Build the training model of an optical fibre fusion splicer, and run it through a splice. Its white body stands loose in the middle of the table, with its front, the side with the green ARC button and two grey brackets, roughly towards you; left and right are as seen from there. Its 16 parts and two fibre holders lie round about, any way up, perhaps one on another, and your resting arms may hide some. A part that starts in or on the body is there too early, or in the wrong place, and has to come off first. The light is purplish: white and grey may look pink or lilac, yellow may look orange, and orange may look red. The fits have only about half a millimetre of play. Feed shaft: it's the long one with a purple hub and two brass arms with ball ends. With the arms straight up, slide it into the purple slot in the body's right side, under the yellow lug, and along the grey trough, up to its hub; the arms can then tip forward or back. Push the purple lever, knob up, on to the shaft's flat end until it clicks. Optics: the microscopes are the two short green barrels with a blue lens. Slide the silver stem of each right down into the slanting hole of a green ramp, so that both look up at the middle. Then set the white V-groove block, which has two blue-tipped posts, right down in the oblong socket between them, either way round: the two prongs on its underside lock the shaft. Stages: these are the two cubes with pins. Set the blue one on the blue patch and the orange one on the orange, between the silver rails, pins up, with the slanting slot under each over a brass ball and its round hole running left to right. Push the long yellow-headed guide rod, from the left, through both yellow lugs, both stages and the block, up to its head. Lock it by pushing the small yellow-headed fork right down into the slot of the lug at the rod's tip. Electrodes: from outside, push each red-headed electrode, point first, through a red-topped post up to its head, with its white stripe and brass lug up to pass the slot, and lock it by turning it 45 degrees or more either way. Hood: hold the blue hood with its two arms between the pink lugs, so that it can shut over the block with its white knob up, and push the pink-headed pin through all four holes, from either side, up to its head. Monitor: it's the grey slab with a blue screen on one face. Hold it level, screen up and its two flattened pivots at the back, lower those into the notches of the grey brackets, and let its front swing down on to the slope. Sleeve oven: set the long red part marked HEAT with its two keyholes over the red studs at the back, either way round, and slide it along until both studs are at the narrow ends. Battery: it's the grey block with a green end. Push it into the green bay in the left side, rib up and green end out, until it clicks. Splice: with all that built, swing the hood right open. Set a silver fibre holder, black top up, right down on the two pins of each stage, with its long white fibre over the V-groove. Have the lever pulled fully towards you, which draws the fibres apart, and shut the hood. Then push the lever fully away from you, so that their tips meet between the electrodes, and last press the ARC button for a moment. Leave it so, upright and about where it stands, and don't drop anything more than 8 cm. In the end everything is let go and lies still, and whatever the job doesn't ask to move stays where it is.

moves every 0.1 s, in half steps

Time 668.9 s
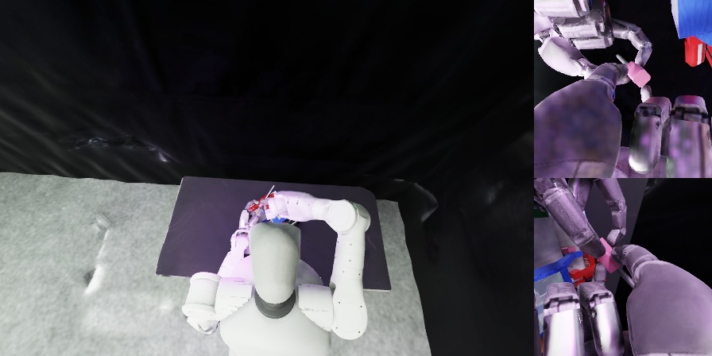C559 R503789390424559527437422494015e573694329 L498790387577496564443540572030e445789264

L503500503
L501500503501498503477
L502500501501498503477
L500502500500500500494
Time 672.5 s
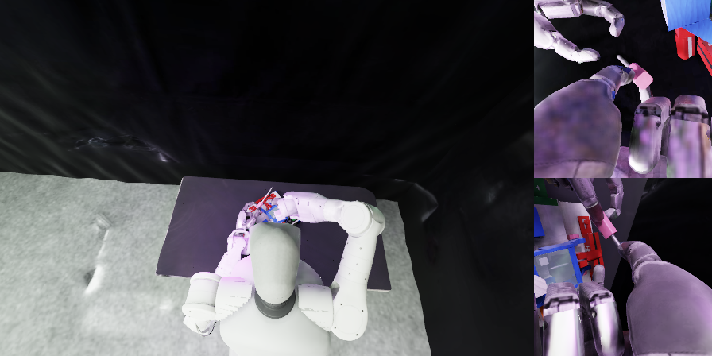C559 R512783387422558524438422488031e581687325 L494792385578502562442538572015e441788263

R503500499506492500500 L476512490495504509500
R504502499505492498500 L478514490494504511500
R504502501505490498500e491490497 L478514490494504511500
R500500500504494499500 L485508495496502505500
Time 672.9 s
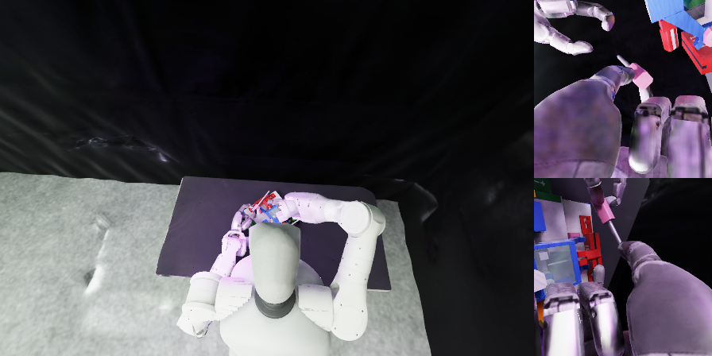C559 R512784386422559521438424481031e581687325 L490794384580509560441537572015e435787261

R500498500504496501500 L487508494496502505500
R503500499504492499500 L482514490496504507500
R504502499504490499500 L479516488495504509500
R503502499504492499500 L480516489495504509500
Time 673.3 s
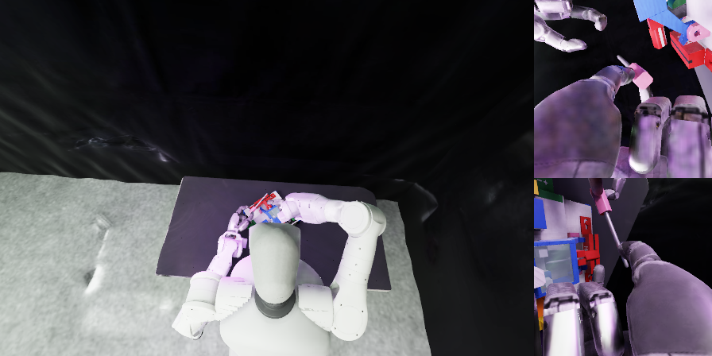C559 R513784386421558518439425475031e581686324 L486797382580516557441536572015e431785260

R503500499507492498500 L480516489495504509500
R503500499506490500500 L479516488495504509500
R502500501504492499500 L478516490496506507500
R502500501503494499500 L485510493496504505500
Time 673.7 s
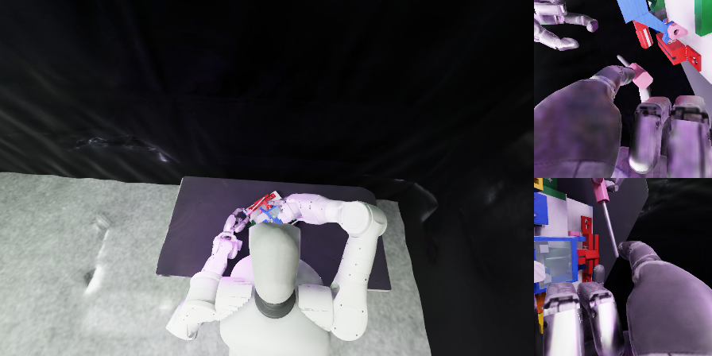C559 R513784386420558516440426470031e581686324 L482799380581521554442535573015e427783258

R503500499504494499500 L488512492498502506500
R504502499506492500500 L483516488496504507500
R504502501504490499500 L480518489495506509500
R502500501504490499500 L480518489495506509500
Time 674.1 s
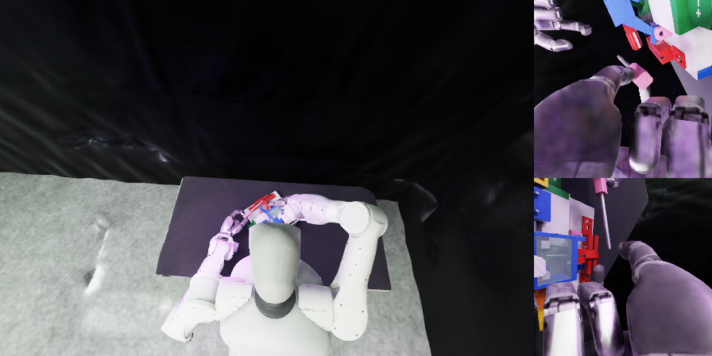C559 R514784386420558513442427464031e582686324 L479802378582527551442534574015e424781257

R503500499506492500500 L481516487495504509500
R503502499507492498500 L481516487495504509500
R503502499505490498500 L481518487495506509500
R501500498502494501500 L487512494496504505500
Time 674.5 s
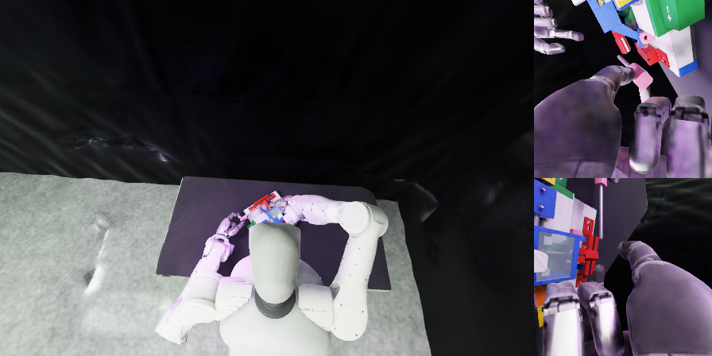C559 R514785385420559509444430456031e582686324 L474806375581534547443533575015e419778256

R502498501504496501500 L489512494496502505500
R502500501504492499500 L487518489496504507500
R503502499505490498500 L485522489495506509500
R503500499506492500500 L485520489496506507500
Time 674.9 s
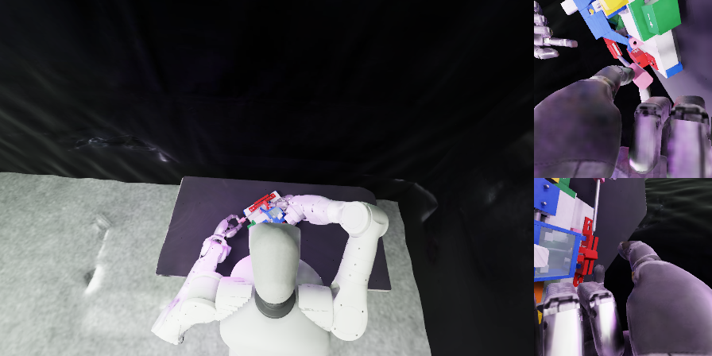C559 R515785385419559507446432451031e582686324 L471810373581540543444533576015e416776256

R503500499506492500500 L485520489496504507500
R503502499504492499500 L485522489495504509500
R503502499504490499500 L484522490495506509500
R502500501504492499500 L488516492496504505500
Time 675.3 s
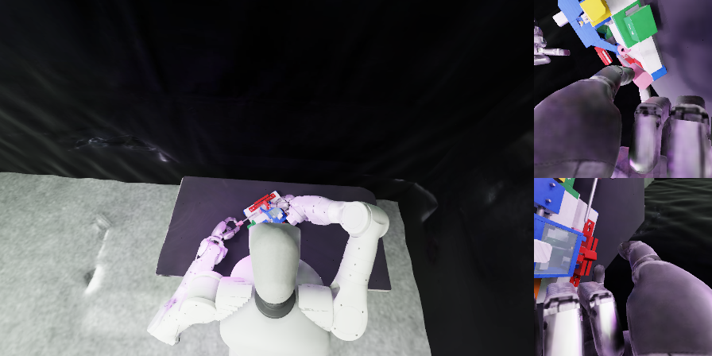C559 R515785385419559504449434445031e582686324 L468814371580546539445532577015e414775256

R504502499509486499500 L502516501
R508504496514476496500 L512520508499502502500
R506502496511480498500 L510514508
R505502498513478498500 L503506503
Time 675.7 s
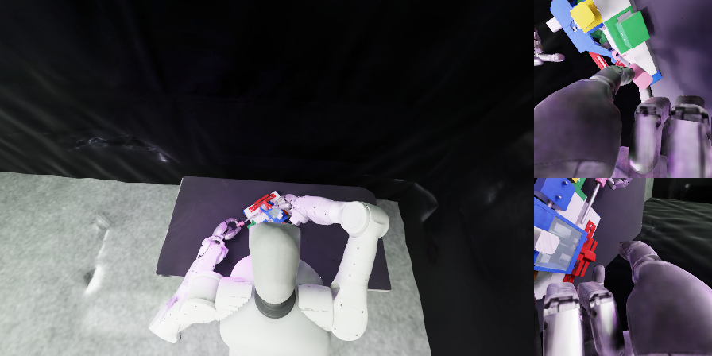C559 R517786384421561497457440432031e582686324 L470817371580547538445532577015e415776257

R510504497516472497500
R510506495518468498500
R510506495518468496500
R510506495518468496500
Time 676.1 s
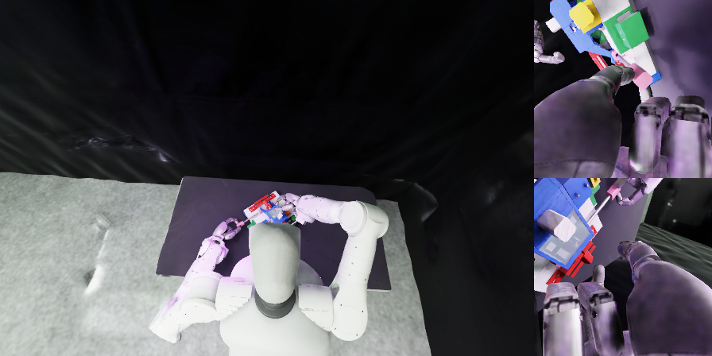C559 R519787383425564487474452416031e582687324 L470817372580547538445532577015e415776257

R510504495518468498500
R510506495516468497500
R510506495518468496500
R508506494518468496500
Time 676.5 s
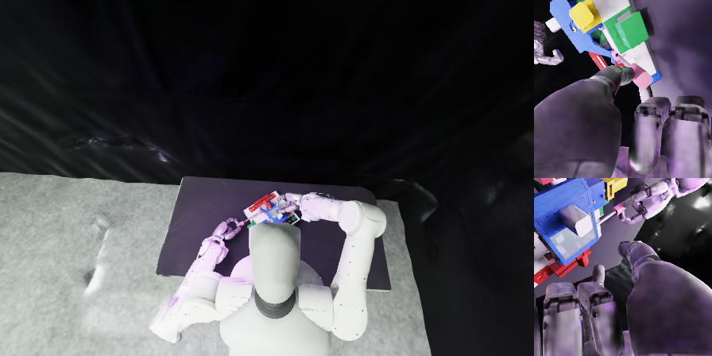C559 R521788382431569477495465407031e581688325 L470817372580547538445532577015e415776257

R510506497518468498500e513516505
R510506495518468498500e520520503
R512506496518472498500
R505502498511482498500
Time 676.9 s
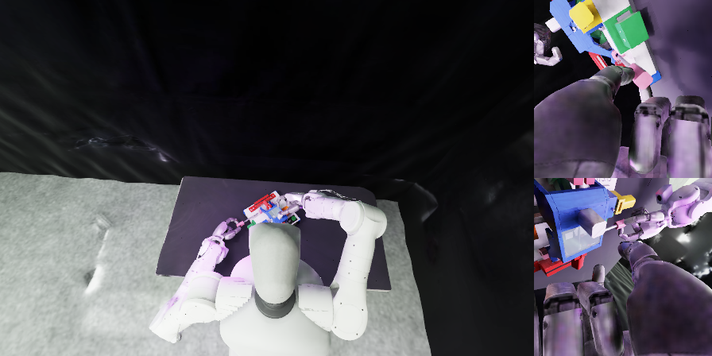C559 R523789381438574472515476404031e583691326 L470817372580547538445532577015e415776257

R504502499509484499500
R507504498511478498500e525520500
R506504496511480498500e532520498
R507502498509484499500
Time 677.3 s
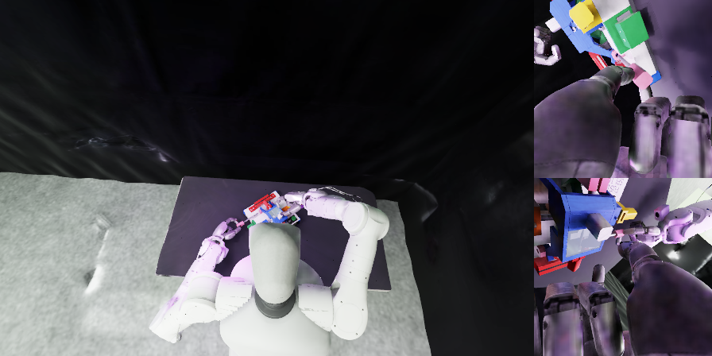C559 R524790380444577469529484406031e586694326 L470817372580547538445532577015e415776257

R505502498511482499500
R505504498511480498500
R505504498507486498500e524518498
R504502499507486498500e533522496
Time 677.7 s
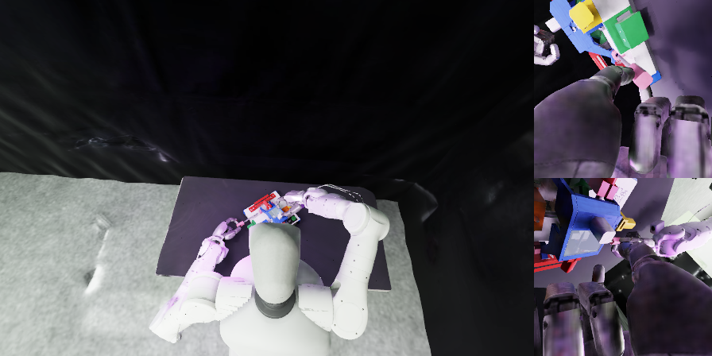C559 R525791380449580468540489409031e588696326 L470817372580547538445532577015e415776257

R509502499509484499500
R506502496511482499500
R505504498509486499500
R504504499509486499500e520520496
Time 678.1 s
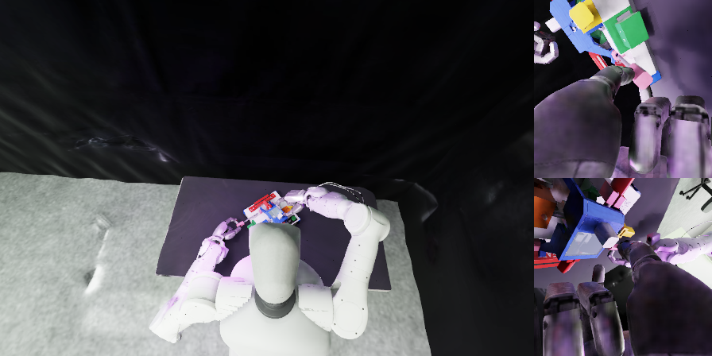C559 R527791379454583468552496414031e589698327 L470817372580547538445532577015e415776257

R505502498509482499500e527524496
R509502499509484499500
R505502498509486499500
R501502498504494499500
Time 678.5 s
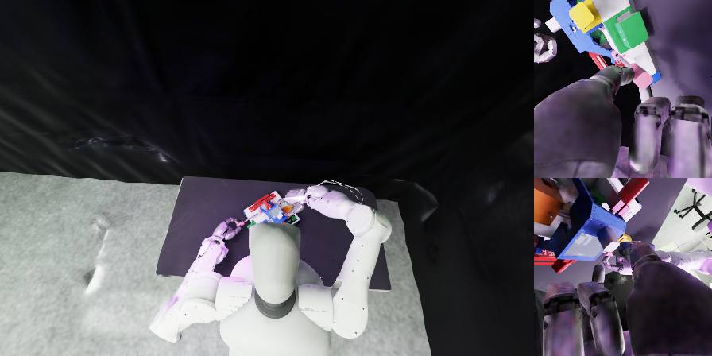C559 R528792379459586469560500420031e592701326 L470817372580547538445532577015e415776257

Re509508499
Re510508497
hold
hold
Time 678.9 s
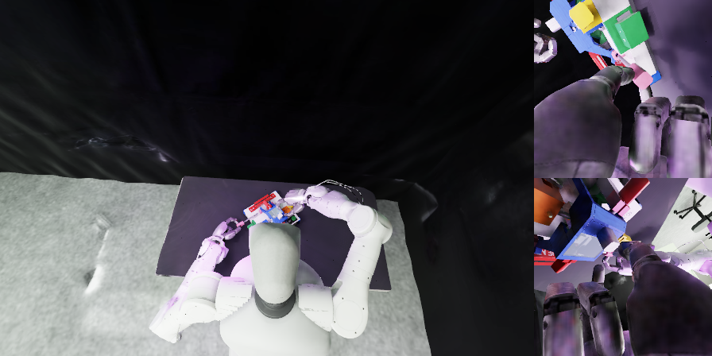C559 R528792379459586469560500420031e593702326 L470817372580547538445532577015e415776257

hold
R499506497
R495512496
R493514496
R495512496e515520499
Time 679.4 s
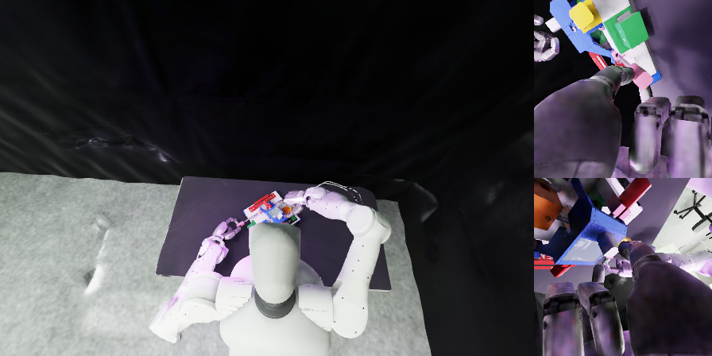C559 R527794378459586469561500420032e593703326 L470817372580547538445532577015e415776257

R495510496e518522496
R497510497
R498510495
R497508497
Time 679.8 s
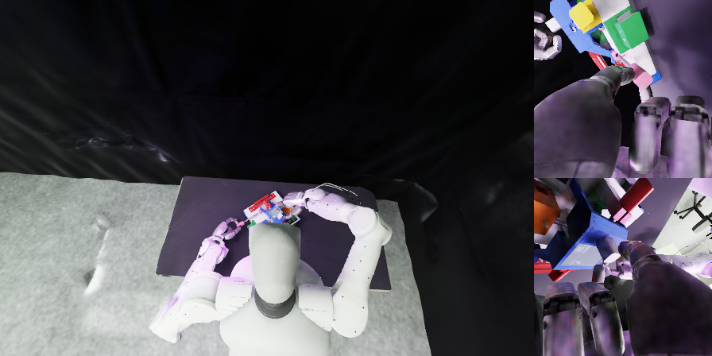C559 R526796377459586469560500420032e595706326 L470817372580547538445532577015e415776257

R496506499
R496506499e514518496
R496506499e516520495
R499508497
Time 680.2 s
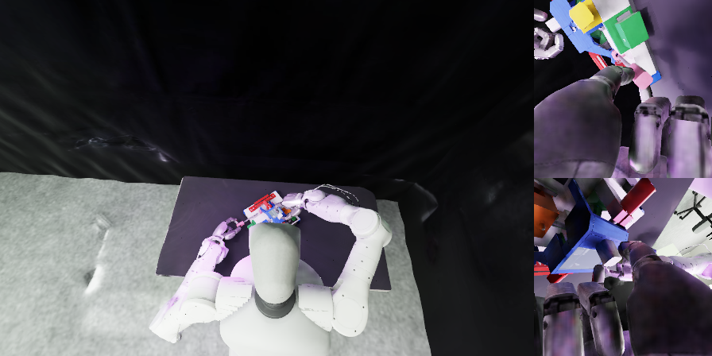C559 R525798377459586469560500420032e597709326 L470817372580547538445532577015e415776257

R499506497
R499506497
R496506499
R496504499e510514497
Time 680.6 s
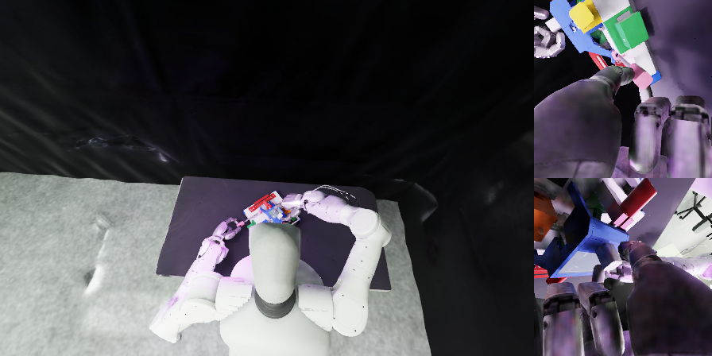C559 R525799376459586469560500420032e597710326 L470817372580547538445532577015e415776257

R498504499e512516496
R501506498
R497506497
R496506499
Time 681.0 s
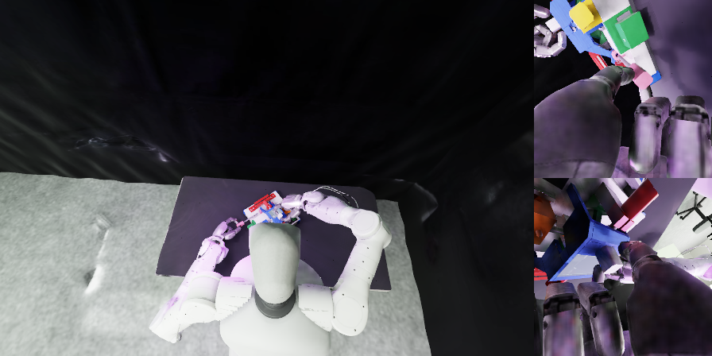C559 R524800376459586469560500420032e598712325 L470817372580547538445532577015e415776257

R498502499500500500477
R500500500500500500477
R499500502500500500493
R500500500500500500495
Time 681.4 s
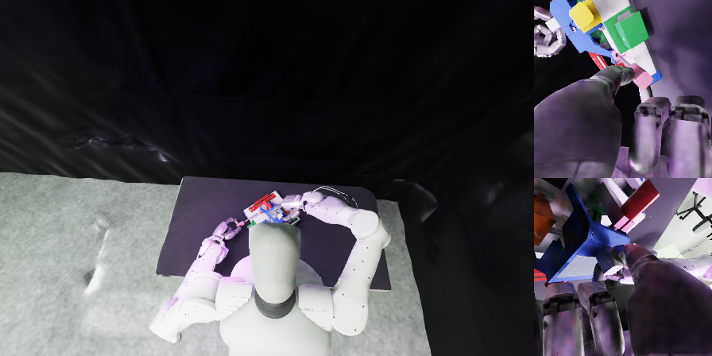C559 R524800376459586469560500420018e598712326 L470817372580547538445532577015e415776257

R500500500500500500495
R499500502500500500495
R500498500500500500505
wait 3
R497500501
R496500501501502498500
R494498500499504497500
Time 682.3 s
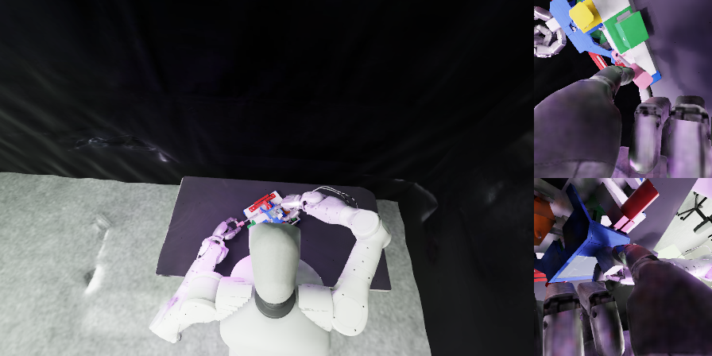C559 R524800376460586469560499420018e598712326 L470817372580547538445532577015e415776257

R494498500499504497500
R491498501501504498500
R491498501
R494498500e508508496
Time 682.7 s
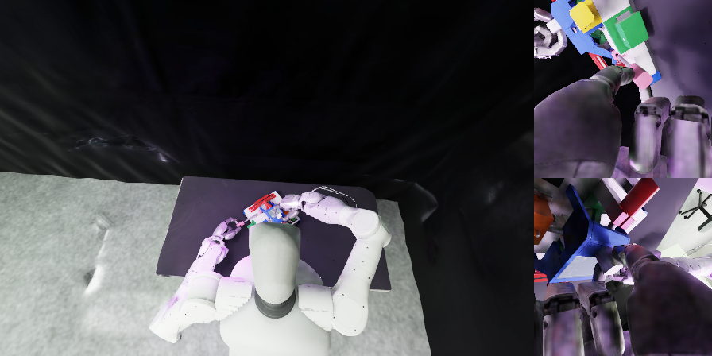C559 R523800376460587470558498418018e597711326 L470817372580547538445532577015e415776257

R496500499e508508496
hold
hold
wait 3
R501502498
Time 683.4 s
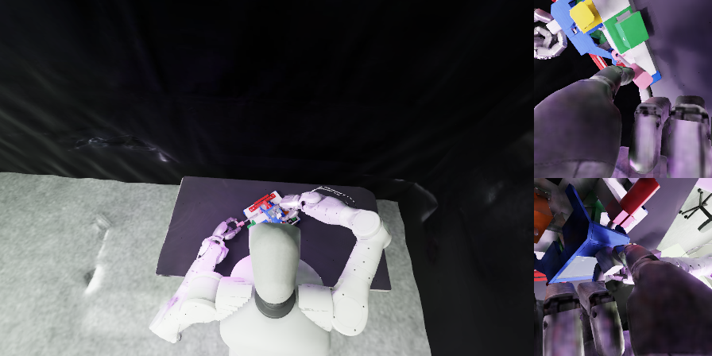C559 R523800376460587470558498418018e598712325 L470817372580547538445532577015e415776257

hold
hold
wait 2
R501502496
R501502496
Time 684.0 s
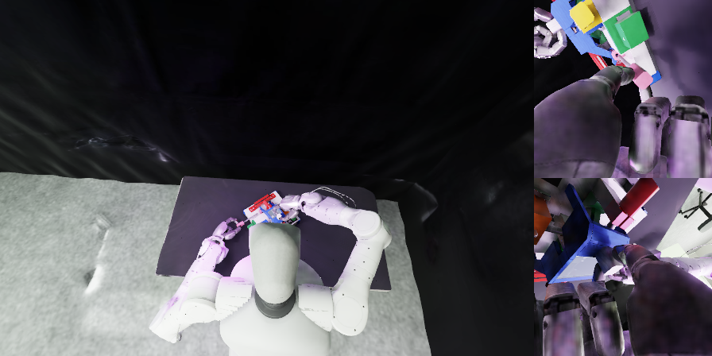C559 R523800376460586470558498418018e598712325 L470817372580547538445532577015e415776257

hold
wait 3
L503500503
L507500504
L505500504
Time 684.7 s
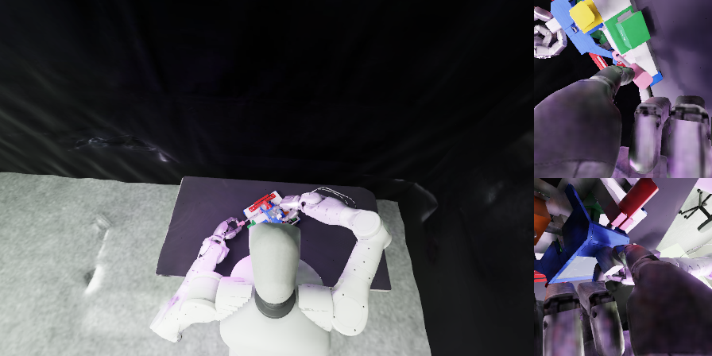C559 R523800375460587470558498418018e599712325 L471817372580547538445532577015e415776258

L505500504
L505500504
L505500504
L505500504
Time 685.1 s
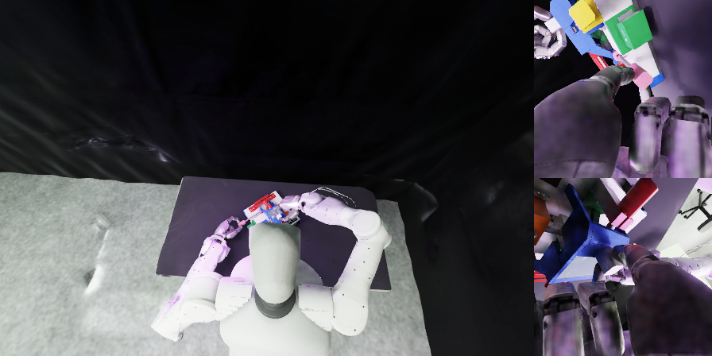C559 R523800375460587470558498418018e599712325 L472817373580547538445532577015e416777259

L505500504
L505502504
L505502504
L505500504
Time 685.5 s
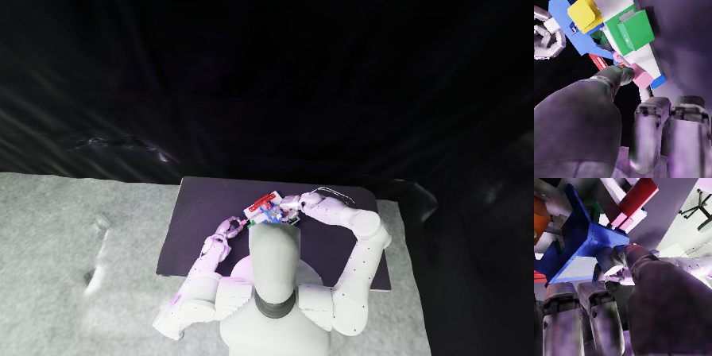C559 R523801375460587470558498418018e599712325 L473817374580547538445532577015e416777260

L505500504
hold
hold
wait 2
L501500503
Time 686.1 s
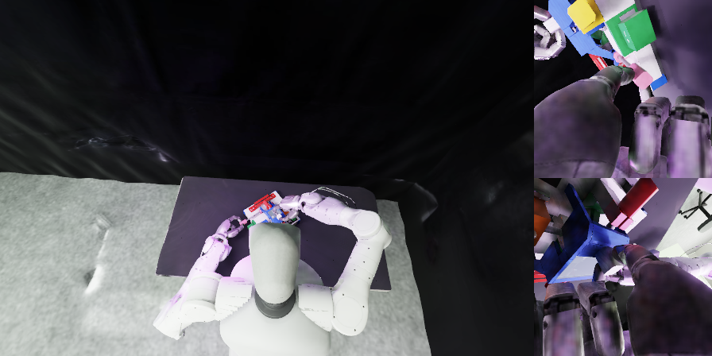C559 R523801375460587470558498418018e599712325 L474817374580547538445532577015e417778260

L503500503
L505500504
L505500504
L505500504
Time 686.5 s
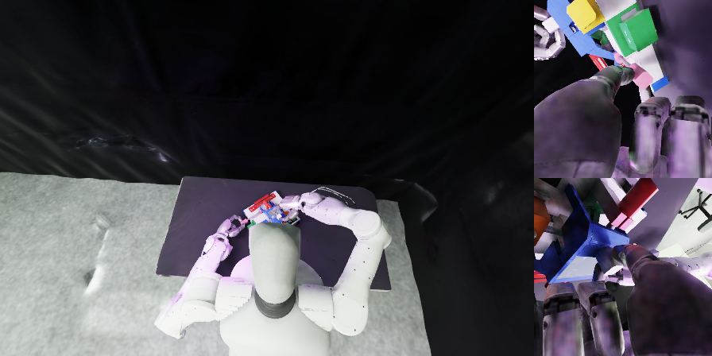C559 R523801375460587470558498418018e599712325 L475817375580547538445532577015e418778261

L507500504
L503500503
hold
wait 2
L503500503
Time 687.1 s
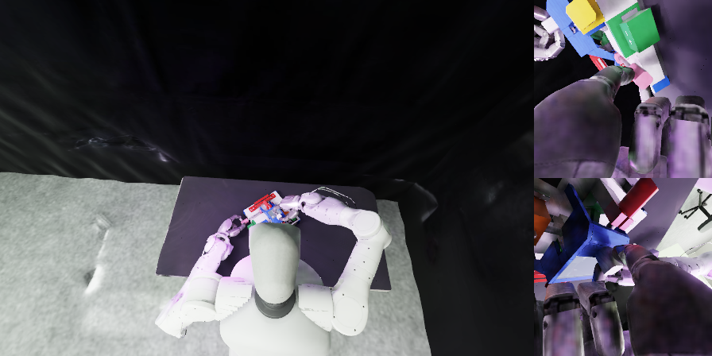C559 R523801375460587470558498418018e599712325 L476817376580547538445532577015e418779262

L505500504
L505500504
L507500504
L506500506
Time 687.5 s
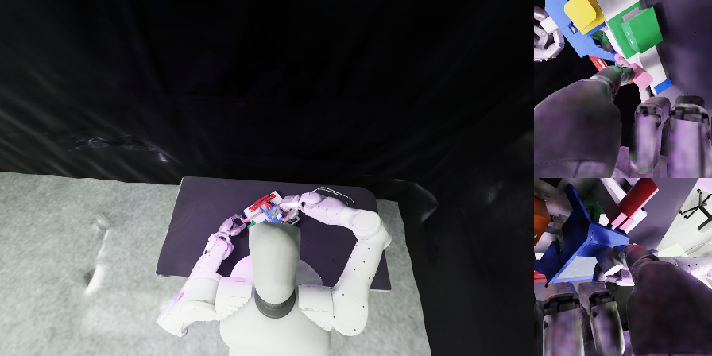C559 R523801375460587470558498418018e599712325 L477817377580547538445532577015e419780262

L504500506
hold
hold
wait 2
L509500505
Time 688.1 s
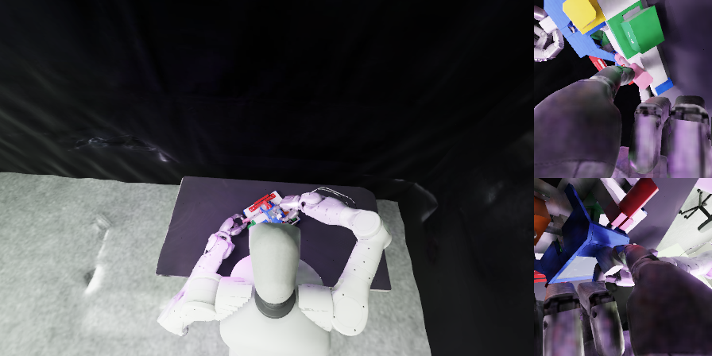C559 R523801375460587470558498418018e599712325 L477817377580547538445532577015e419780263

L514500509
L508500507
L508500507
L512500508
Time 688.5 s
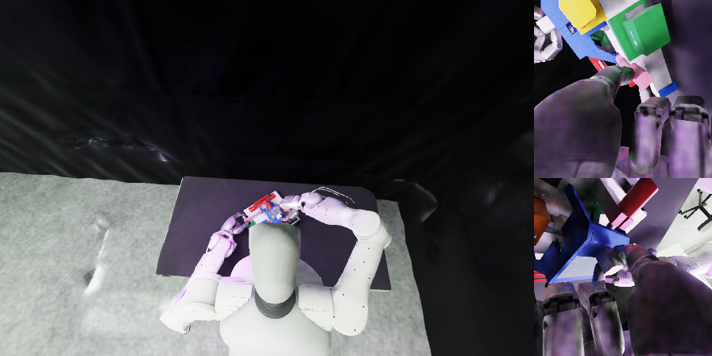C559 R523801375460587470558498418018e599712325 L480817379580547538445532577015e421781265

L510500508
L509500505
L509500505
L508500507
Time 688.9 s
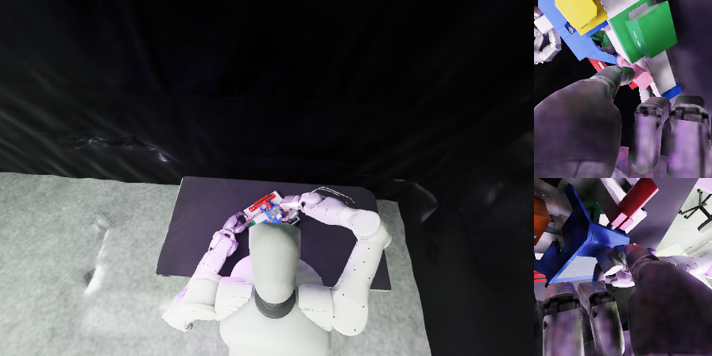C559 R523801375460587470558498418018e599712325 L482817380580547538445532577015e422782266

L508500507
L507500504
L505500504
L507500504
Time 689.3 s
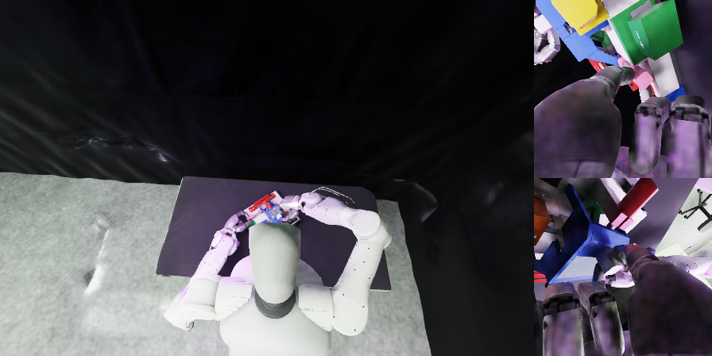C559 R523801375460587470558498418018e599712325 L483817381580547538445532577015e423783268

L507500504
L507500504
L503500503
L503500503
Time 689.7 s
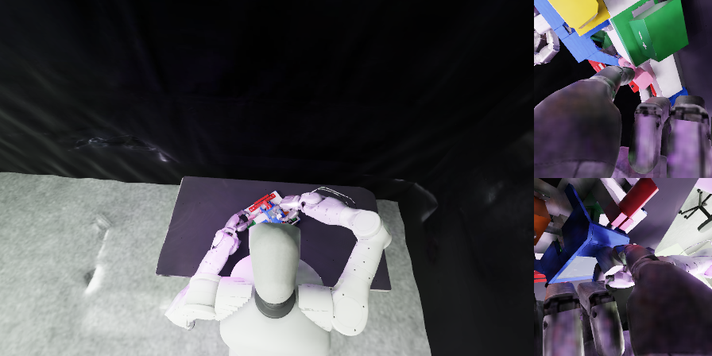C559 R523801375460587470558498418018e599712325 L485817382580547538445532577015e424783269

L505500504
L507500504e515506501
L507500504e515508499
L507500504
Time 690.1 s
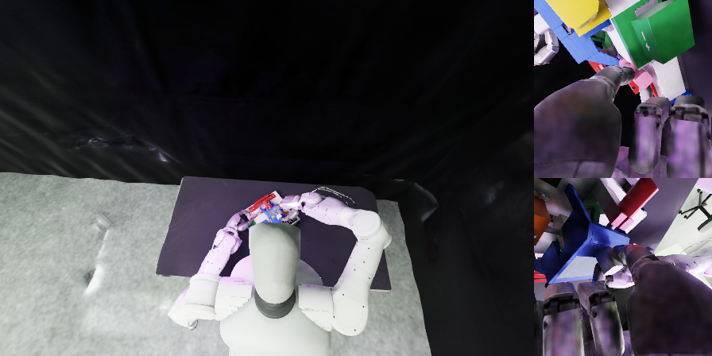C559 R523801375460587470558498418018e599712325 L486817383580547538445532577015e426784269

L503500503
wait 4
L504500501
L505500504
L507500504
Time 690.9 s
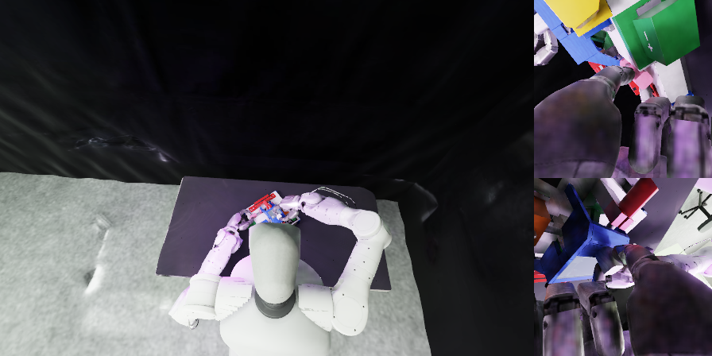C559 R523801375460587470558498418018e599712325 L487817384580547538445532577015e427785270

L507500504
L505500504
L505500504
L503500503
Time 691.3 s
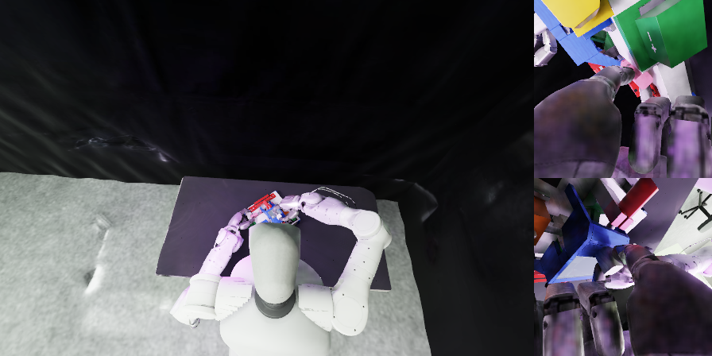C559 R523801375460587470558498418018e599712325 L488817385580547538445532577015e428785271

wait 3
L504500501
L507500504
L503500503
L504500501
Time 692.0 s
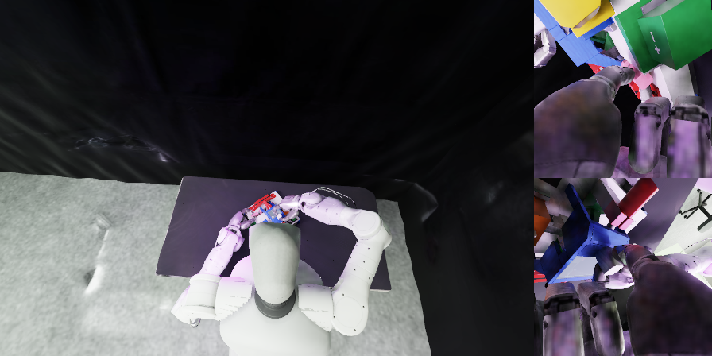C559 R523801375460587470558498418018e599712325 L489817385580547538445532577015e429785271

L505500504
L503500503
L504500501
L507500504
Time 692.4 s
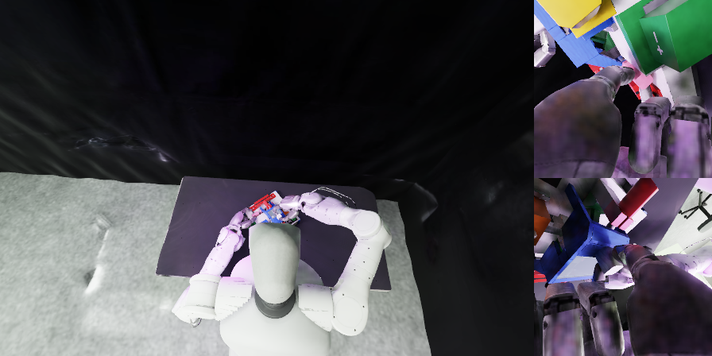C559 R523801375460587470558498418018e599712325 L490817386580547538445532577015e429786272

L505500504
Le510504495
Le510504495
hold
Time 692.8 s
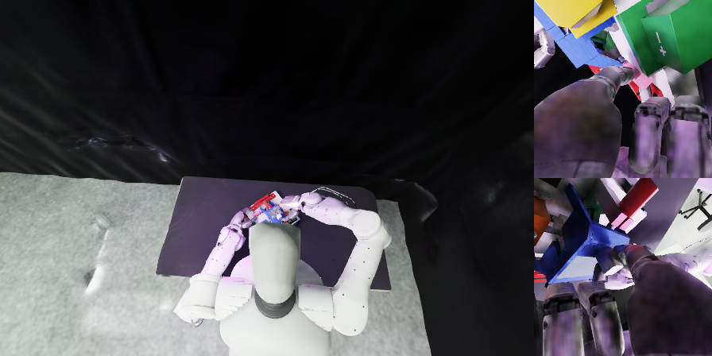C559 R523801375460587470558498418018e599712325 L490817386580547538445532577015e431786272

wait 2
L502500501
L505500504
L505500504
L505500504
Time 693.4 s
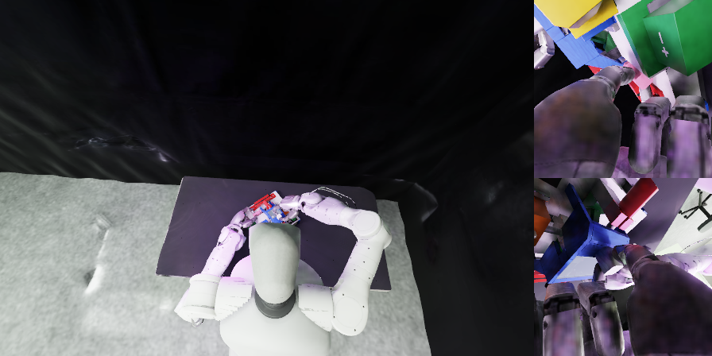C559 R523801375460587470558498418018e599712325 L491817387580547538445532577015e432786272

L505500504
L505500504
hold
hold
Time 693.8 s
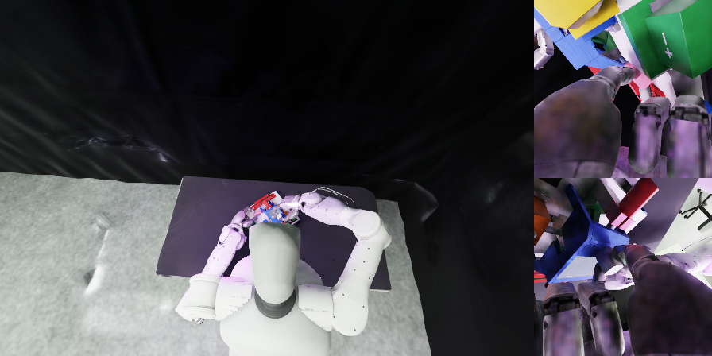C559 R523801375460587470558498418018e599712325 L492817388580547538445532577015e432787273

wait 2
R500500500501502498500
hold
R500500500500502500500 L501500503499502502500
R499500502500504500500 L501500504
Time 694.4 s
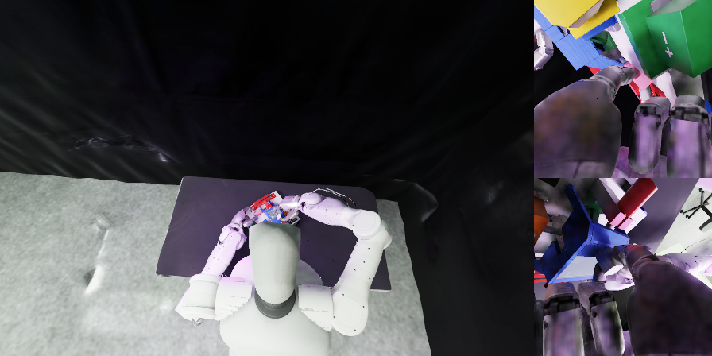C559 R523801375460587471557498418018e599712325 L492817388580547537446532578015e432786274

R499500502500506500500 L500500506500504500500
R499500502500506500500 L499500508500506500500
R497500501500506500500 L499500508500508500500
R497500501500508500500 L501500511500508500500
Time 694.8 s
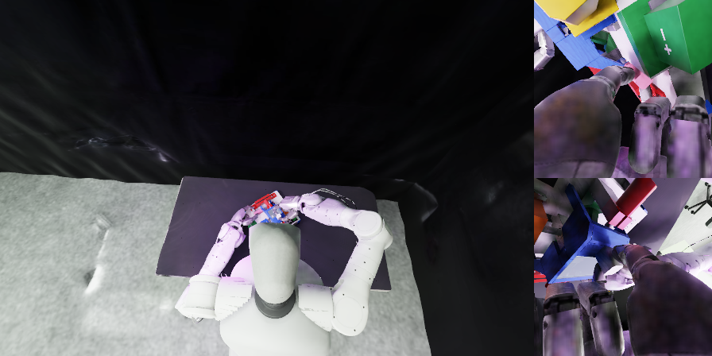C559 R522801376459587473553498415018e599712325 L492817389582547533450532580015e431786276

R497500503500510500500e510508495 L500500513500508500500e506500515
R495500502498508499500e510508495 L500500513500508500500e506500515
R496502501498510499500 L500500513500508500500
R496502501499510502500 L500500513500510500500
